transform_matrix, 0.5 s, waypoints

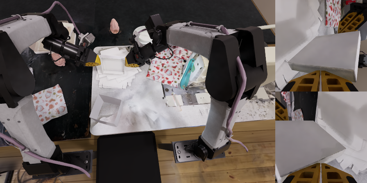R 379 1 99, -12 81 -58, 16 -56 -81, 0. L 387 126 110, -16 -84 -51, -23 -47 85, 0. Camera 50 8 572, 38 -8 -92, -9 -99 5
right matrix: 0.980 0.165 -0.116 0.379 0.189 -0.556 0.810 0.001 0.069 -0.815 -0.576 0.099; gripper: 0.000
left matrix: 0.961 -0.227 -0.158 0.387 -0.250 -0.473 -0.845 0.126 0.117 0.851 -0.512 0.110; gripper: 0.000

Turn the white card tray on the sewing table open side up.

right matrix: 0.936 -0.227 -0.270 0.390 0.111 -0.538 0.835 0.011 -0.335 -0.811 -0.479 0.100
left matrix: 0.940 0.269 -0.209 0.391 -0.039 -0.526 -0.850 0.125 -0.339 0.807 -0.484 0.099
